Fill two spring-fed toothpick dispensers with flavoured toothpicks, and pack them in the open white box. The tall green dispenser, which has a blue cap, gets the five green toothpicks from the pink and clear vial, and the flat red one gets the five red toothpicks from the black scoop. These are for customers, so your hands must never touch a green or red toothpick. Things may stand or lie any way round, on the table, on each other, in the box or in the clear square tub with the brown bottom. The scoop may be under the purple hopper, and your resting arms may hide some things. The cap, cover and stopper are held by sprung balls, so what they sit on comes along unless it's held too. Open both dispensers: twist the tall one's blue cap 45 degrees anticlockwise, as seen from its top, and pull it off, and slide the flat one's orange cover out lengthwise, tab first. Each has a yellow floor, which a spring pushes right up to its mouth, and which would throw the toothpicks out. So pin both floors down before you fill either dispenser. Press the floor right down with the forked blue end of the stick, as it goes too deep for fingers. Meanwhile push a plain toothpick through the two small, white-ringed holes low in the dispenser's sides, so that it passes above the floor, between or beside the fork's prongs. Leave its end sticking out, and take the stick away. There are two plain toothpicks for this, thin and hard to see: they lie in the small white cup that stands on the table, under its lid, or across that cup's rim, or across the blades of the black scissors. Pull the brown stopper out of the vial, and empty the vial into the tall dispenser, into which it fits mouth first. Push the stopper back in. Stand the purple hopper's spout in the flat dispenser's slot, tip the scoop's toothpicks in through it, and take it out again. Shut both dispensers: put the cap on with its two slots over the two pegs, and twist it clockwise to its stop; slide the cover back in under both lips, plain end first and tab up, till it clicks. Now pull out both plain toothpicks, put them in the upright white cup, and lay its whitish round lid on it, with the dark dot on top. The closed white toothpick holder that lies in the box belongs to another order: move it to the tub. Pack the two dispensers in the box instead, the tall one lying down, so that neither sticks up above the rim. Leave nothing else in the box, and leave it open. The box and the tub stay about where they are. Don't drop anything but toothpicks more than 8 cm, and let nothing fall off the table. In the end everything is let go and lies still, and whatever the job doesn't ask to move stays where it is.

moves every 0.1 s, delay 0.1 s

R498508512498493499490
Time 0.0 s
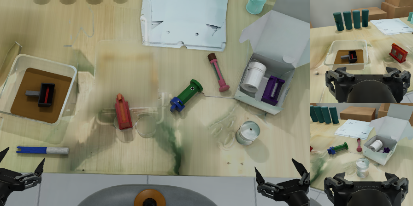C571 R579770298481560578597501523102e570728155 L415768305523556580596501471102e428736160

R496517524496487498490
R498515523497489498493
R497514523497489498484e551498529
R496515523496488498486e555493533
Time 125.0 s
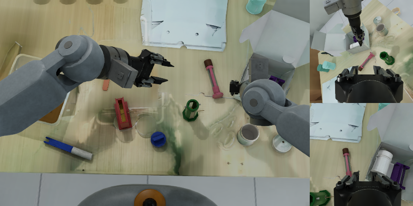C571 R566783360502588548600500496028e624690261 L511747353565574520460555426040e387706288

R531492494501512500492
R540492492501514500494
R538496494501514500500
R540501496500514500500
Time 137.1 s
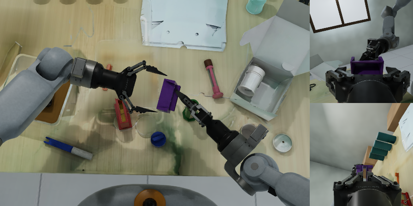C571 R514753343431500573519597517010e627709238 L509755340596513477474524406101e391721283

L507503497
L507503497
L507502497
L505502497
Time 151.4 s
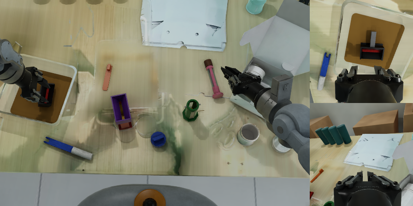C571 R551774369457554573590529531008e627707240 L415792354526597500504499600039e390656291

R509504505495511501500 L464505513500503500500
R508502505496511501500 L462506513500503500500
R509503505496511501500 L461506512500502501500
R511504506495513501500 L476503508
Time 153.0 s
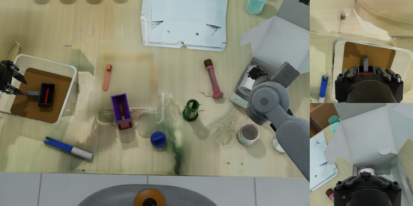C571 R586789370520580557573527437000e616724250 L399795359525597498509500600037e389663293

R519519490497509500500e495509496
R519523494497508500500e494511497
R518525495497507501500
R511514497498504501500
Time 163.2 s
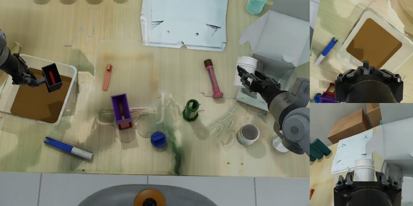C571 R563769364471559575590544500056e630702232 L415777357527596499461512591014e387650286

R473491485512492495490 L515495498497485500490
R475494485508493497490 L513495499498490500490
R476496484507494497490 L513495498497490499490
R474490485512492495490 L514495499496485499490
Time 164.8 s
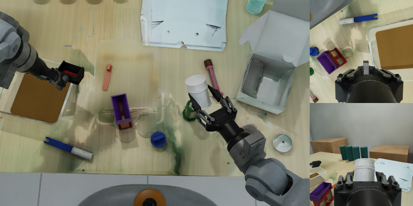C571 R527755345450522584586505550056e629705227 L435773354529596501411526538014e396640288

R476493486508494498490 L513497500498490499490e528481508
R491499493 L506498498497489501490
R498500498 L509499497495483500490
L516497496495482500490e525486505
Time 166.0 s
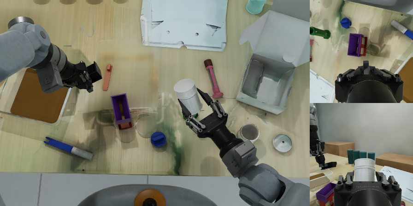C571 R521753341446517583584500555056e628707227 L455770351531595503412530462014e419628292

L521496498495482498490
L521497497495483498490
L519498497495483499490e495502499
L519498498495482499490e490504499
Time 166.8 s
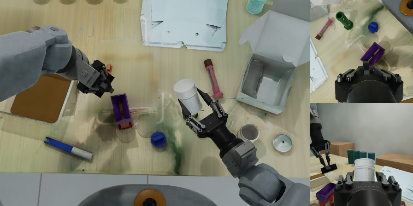C571 R521753341446517583584500555056e628707227 L471768349533594506450523417014e416629292

L519499496494483498490e491507502
L520499497494482498490
L521500497494482498490
L520501497495483498490
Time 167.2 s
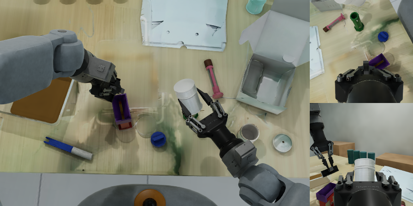C571 R521753341446517583584500555056e628707227 L479768348534594507474516405014e415631293

L519502497495483498490e495509505
L520503496494482498490e493512506
L521504497494482497490
L520505497494483498490
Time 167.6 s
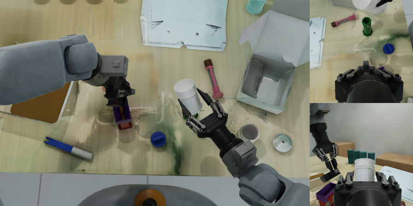C571 R521753341446517583584500555056e628707227 L485769347534594508498509400014e415634295

L516506497495485498490
L513505498497490499490e496511505
L507507498498494499490e495512505
L506507499498495499490
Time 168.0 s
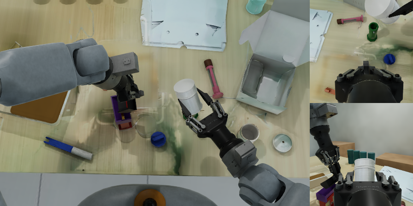C571 R521753341446517583584500555056e628707227 L490771346535593508514504401014e415637297

L503507500499496500490
L503505501499497500490
L503505500
L503505501499498499490
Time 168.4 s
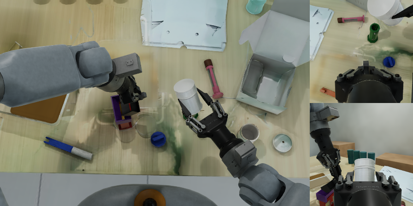C571 R521753341446517583584500555056e628707227 L491774345535594508518502402014e415640298

L503505501500497499490
L502504502
L501502500
hold
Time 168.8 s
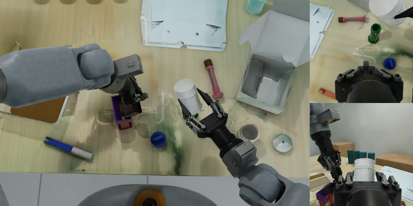C571 R521753341446517583584500555056e628707227 L492775345535593509520502402014e413642298

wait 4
L499499501501501495490
L499497500503502489490
L494498497503501487490
L493499495502501487490
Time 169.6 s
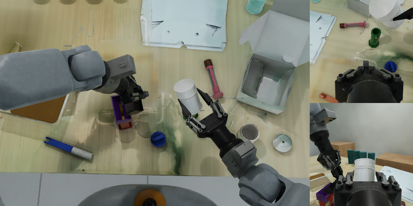C571 R521753341446517583584500555056e628707227 L492773346549586512519503402014e405645296

L492498496502501487490
L492497496502500486490e464520487
L491497496502500486490e464522485
L493497495502500486490
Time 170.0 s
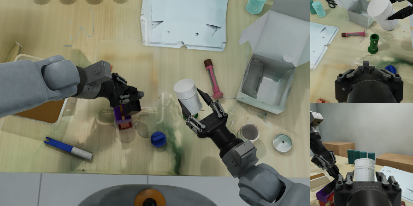C571 R521753341446517583584500555056e628707227 L489772345563576514519503402014e394650292

L494496496502500487490
L494498496502500490490
L493499498502500492490
L494498498501500492490
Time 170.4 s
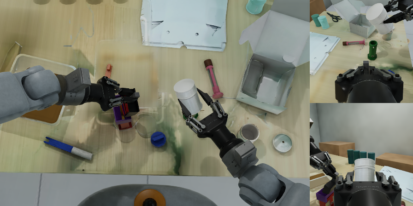C571 R521753341446517583584500555056e628707227 L488770344575564517519504402014e385657287

L494499498501500492490
L494500498502500492490
L495501498501500494490e489514493
L496501499e493509495
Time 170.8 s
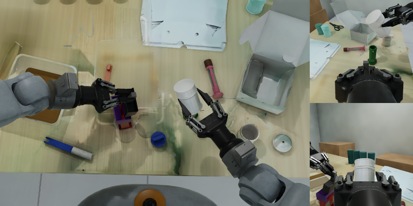C571 R521753341446517583584500555056e628707227 L485770344581556518519503402014e381661285

hold
hold
hold
hold
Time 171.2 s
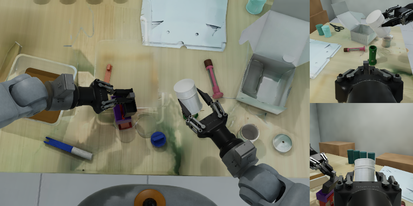C571 R521753341446517583584500555056e628707227 L485769344581555518519503402014e380663284

hold
hold
L487484496500502506490
L474467491500503511490
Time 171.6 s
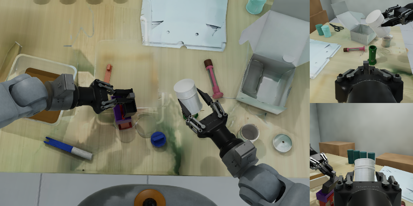C571 R521753341446517583584500555056e628707227 L483769343579559516518503402014e379660282

L468469492501503512490
L467485489500503513490e486484472
L468496488499503513490e488491478
L471498490500503511490
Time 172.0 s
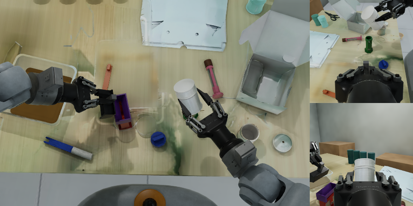C571 R521753341446517583584500555056e628707227 L468761339566574512512506401014e374651271

L469504490500503512490
L468508489499503512490
L469508489500503513490
L467510489500503513490e496496490
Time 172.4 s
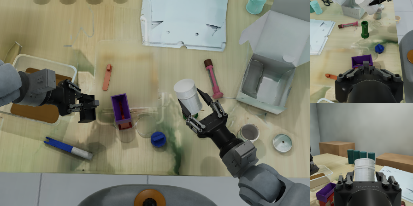C571 R521753341446517583584500555056e628707227 L456763335554583510507508401014e373649267

L470510487499503512490e496498491
L470511489499503512490
L469512488499504513490
L468513488499503513490
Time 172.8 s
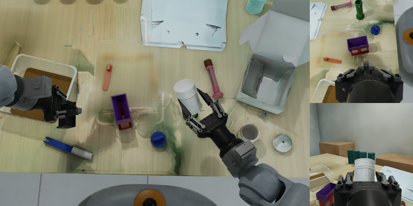C571 R521753341446517583584500555056e628707227 L442769330537593507500507400014e372646264

L468513488499503513490e499498496
L468514487499503513490e499499497
L470514488499503512490
L469515487499503512490
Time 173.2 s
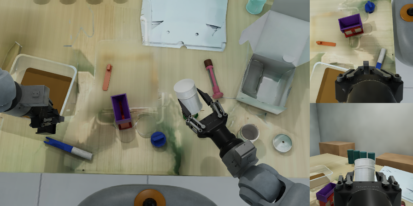C571 R521753341446517583584500555056e628707227 L430774327521598505495506400014e373645264

L468516488499503513490
L468517487499503513490
L481510491499502508490e501500503
L481513490499502507490e501502504
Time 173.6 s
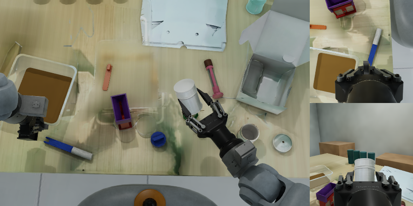C571 R521753341446517583584500555056e628707227 L419779323506600504491504401014e375643266

L476517491499503509490
L470521486498503512490
L480514490499502508490
L482517490499502507490
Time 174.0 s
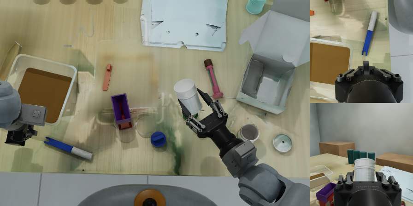C571 R521753341446517583584500555056e628707227 L409785320492600504487503401014e377644270

L478523491499502509490
L474529487498502510490
L482520491499502507490
L486519493499501505490
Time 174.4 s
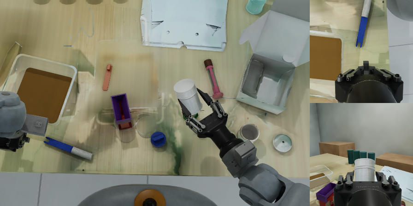C571 R521753341446517583584500555056e628707227 L401794317482598503484501401014e380646276

L488520496499501505490e513506519
L489520495499501505490e514506521
L489516495499501504490
L491514494499501503490
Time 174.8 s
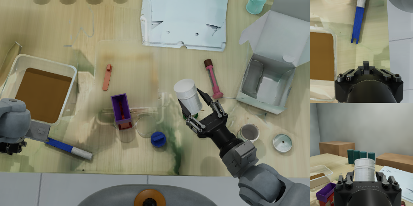C571 R521753341446517583584500555056e628707227 L397801316477597503483499402014e383648281

L493509497
L497507498e511500511
L498507500e513499512
L497507498
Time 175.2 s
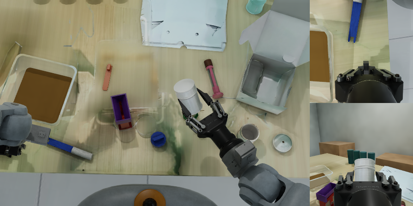C571 R521753341446517583584500555056e628707227 L397804316476597504482499402014e385650284

L497507497
L499507498
L499507499e510501510
L500506500e513499511
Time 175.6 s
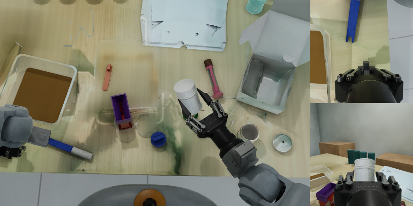C571 R521753341446517583584500555056e628707227 L397806316476597503482499402014e387651287

L497503499500500502516
L497501498500500501516
L499500498500500500514
L500500498499500500505
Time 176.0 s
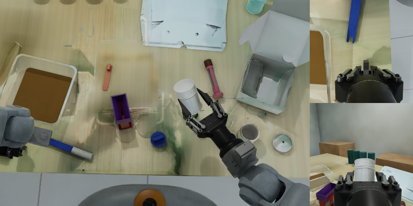C571 R521753341446517583584500555056e628707227 L396807316475597503482499402028e389650288

hold
hold
hold
hold
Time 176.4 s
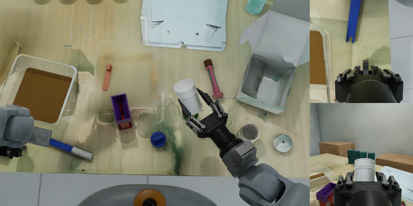C571 R521753341446517583584500555056e628707227 L396807316475597503482498402029e390648287

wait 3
L509480500500499499500
L518459500499498498500
L529462506499496494511
L533476508499493491511
L535484509498492490508
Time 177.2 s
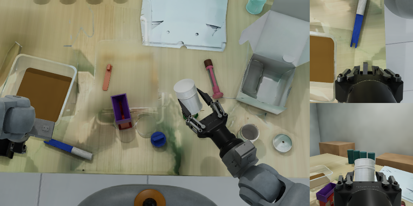C571 R521753341446517583584500555056e628707227 L406795315482598498489496401037e390642284

L535484512498492491500e503494498
L535484513499492491500e503494499
L533484512499492491500
L533485511498492490511
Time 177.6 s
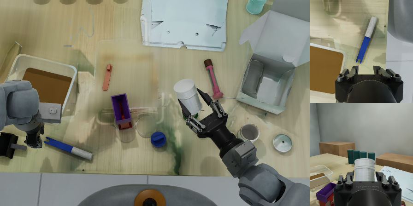C571 R521753341446517583584500555056e628707227 L420789318496600493501493400039e390640283

L534485511498492490511
L534485511498492490508
L534485510498492491500
L533486510498492491500
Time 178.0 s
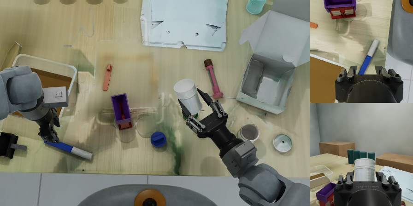C571 R521753341446517583584500555056e628707227 L435782322513599489512487402049e388641282

L534486509498492490500
L533486509497492490511
L533485509497492491511e502502503
L533485510498492491508e502501503
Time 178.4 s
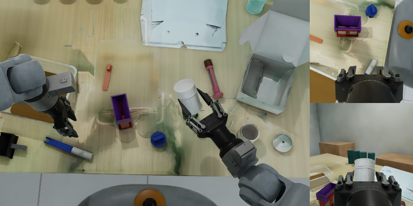C571 R521753341446517583584500555056e628707227 L449777325528595487522480404059e388643283

L533486509498492491500
L533486508497492491500
L532486508497492491500
L533486509498492491510
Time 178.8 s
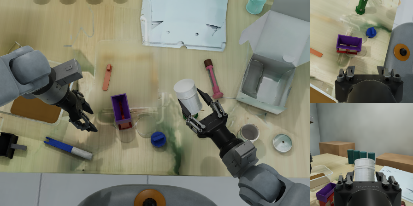C571 R521753341446517583584500555056e628707227 L461772327540591486529474408060e388644284

L533486509498491490510
L533486508497492490508
L532486508497492491500e503503505
L533485508497492491500e504502505
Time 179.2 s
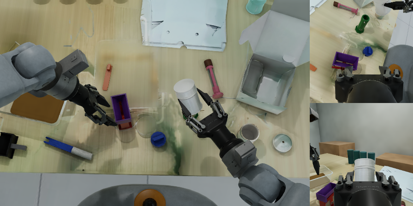C571 R521753341446517583584500555056e628707227 L477765330555583489536464414070e388647285

L533486507498492491500
L533486508498492491507
L534486506497492490507
L534486506497492490505
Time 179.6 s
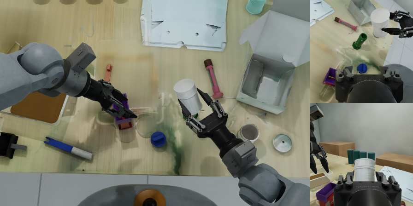C571 R521753341446517583584500555056e628707227 L490759334567574493541455421075e388650287

L533486506497493491500
L534485506497493491500
L532486506498493491500
L520492502499496494500
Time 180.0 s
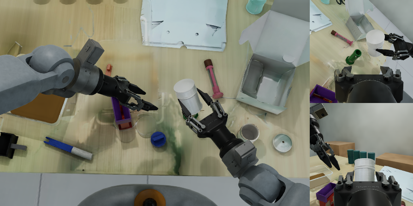C571 R521753341446517583584500555056e628707227 L503754336576565498543447427076e389653289

L516494500498497496500
L517493502498496496500
L517493502499497496500
L513495501499497496500
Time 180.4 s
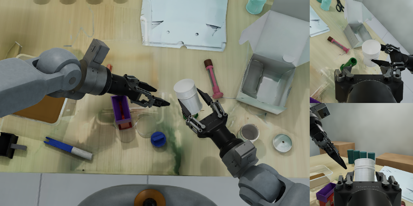C571 R521753341446517583584500555056e628707227 L509752338580560501544443430076e390655290

L511496501499498497500e498508501
L509496500499499498500
L507496501500499498500
L505497502500498498500
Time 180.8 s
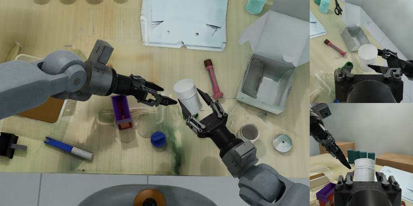C571 R521753341446517583584500555056e628707227 L512751338581558502543442431076e390656291

L505497501
L505497500499499499500
L506497501500499498500
L504498500
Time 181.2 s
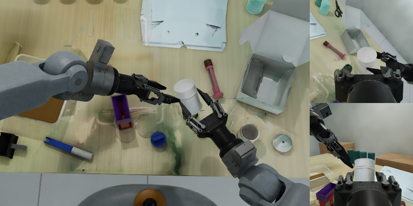C571 R521753341446517583584500555056e628707227 L514750339583556503543440433076e390657291

hold
hold
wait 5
L508505501502500499500
L515510501504501497500
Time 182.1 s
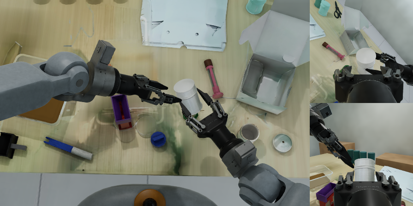C571 R521753341446517583584500555056e628707227 L515749339583555505543441432076e390658292

L517513498504502497500
L512510499503501498500
L510507500
L509507500
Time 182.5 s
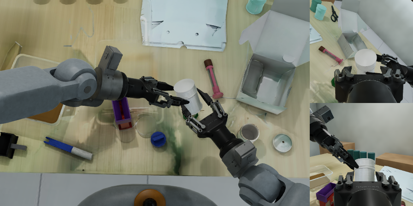C571 R521753341446517583584500555056e628707227 L520753339585552506540442429076e393661295

L508506500
L506505500
L505504501
L505504501e502507503
